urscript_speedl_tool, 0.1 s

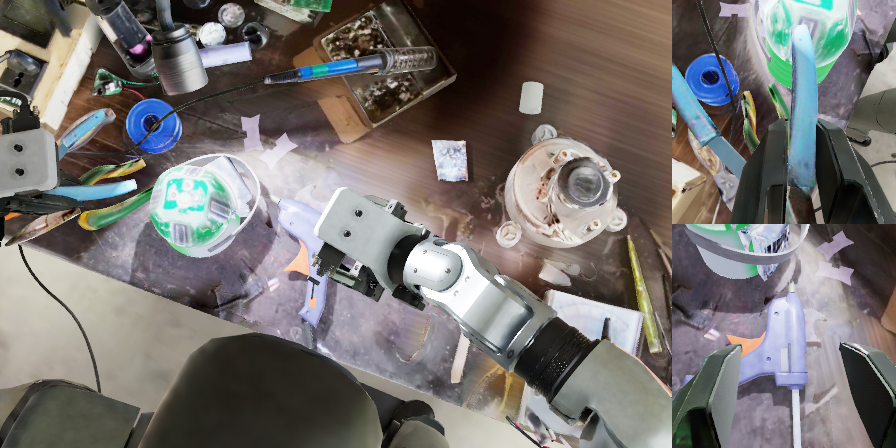R 1 934 135, -60 72 35, 51 0 86, 53. L -246 893 165, 65 76 1, 9 -6 -99, 13. Camera 1017, 0 99 15, 100 0 0

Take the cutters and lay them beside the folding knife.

speedl(in_tool([0.015, -0.003, 0.044, 0.02, -0.04, 0.00]), a=5) # right
rq_move(88) # right
speedl(in_tool([-0.053, -0.008, 0.025, 0.14, -0.01, -0.13]), a=5) # left
rq_move(255) # left
